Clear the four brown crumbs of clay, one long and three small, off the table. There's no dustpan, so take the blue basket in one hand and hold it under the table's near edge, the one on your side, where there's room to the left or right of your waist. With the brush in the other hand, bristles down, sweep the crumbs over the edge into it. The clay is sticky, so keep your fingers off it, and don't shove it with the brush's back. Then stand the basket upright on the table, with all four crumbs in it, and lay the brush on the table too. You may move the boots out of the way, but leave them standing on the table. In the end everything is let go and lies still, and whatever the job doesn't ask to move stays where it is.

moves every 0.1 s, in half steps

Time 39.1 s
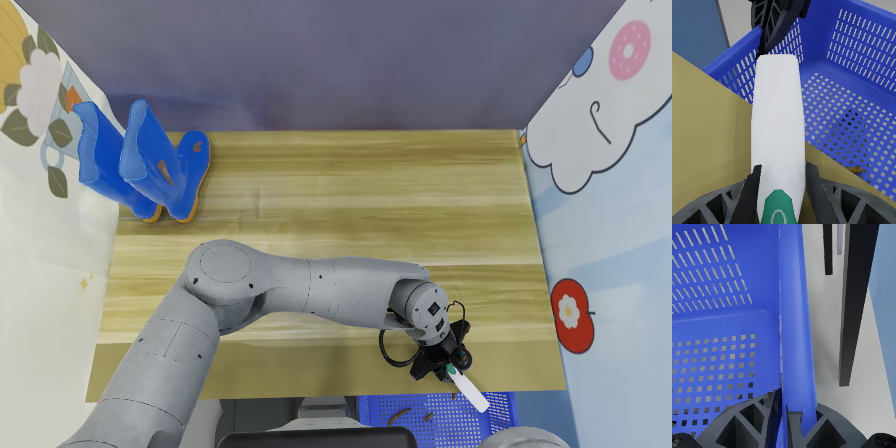C571 R598737209485573567598519502002e549637152 L565713236547571448425500434026e460638271

L456506468e457514498
L456506468e456514497
L457506465
L472486478
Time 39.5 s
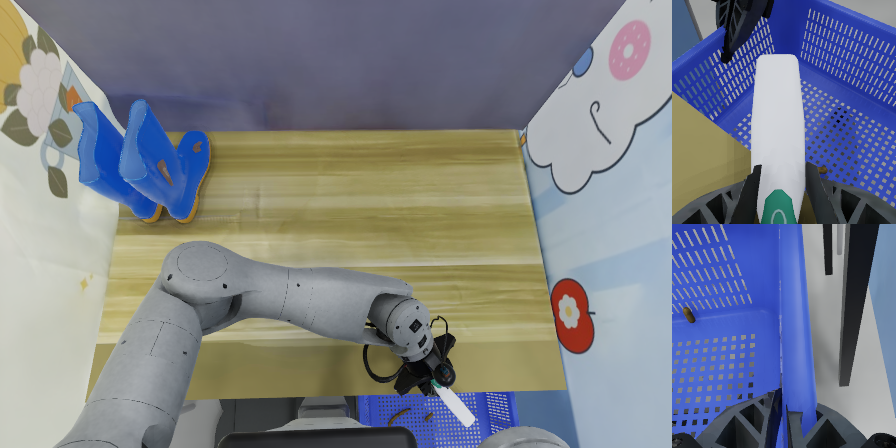C571 R598737209485573567598519502002e549637152 L558713230546572448425500434026e453639271

L488462493
L501440515
L502436532
L502462528
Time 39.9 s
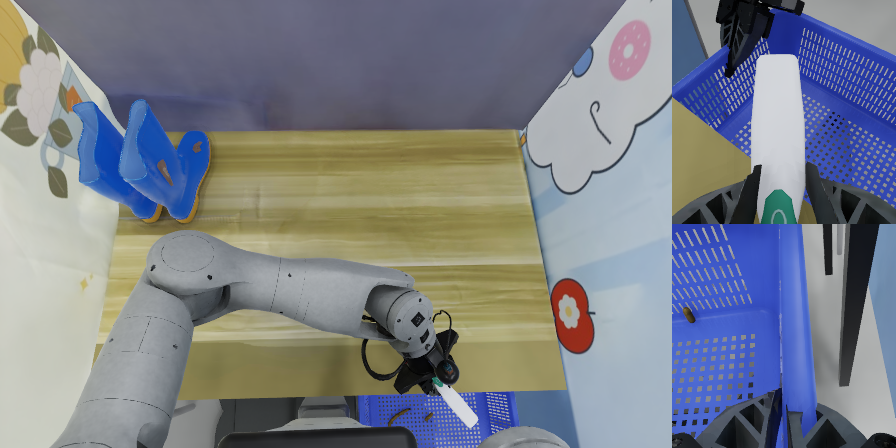C571 R598737209485573567598519502002e549637152 L557703232546572448425500434026e450635273

L503492510
L499506498
L499508498
L500500500
